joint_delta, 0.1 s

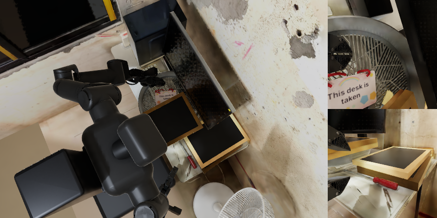R joints 68 -35 10 -120 -95 -3 25, 144 -160 101, 78 50 -36, -31 -19 -93, 50. L joints 40 41 8 -117 25 26 -14, 321 323 52, 64 -30 -70, -42 -91 0, 4. Camera 107 -108 1475, 10 20 -98, 89 -46 0

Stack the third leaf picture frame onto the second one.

R490462460431458511341510 L500500500500500500500499
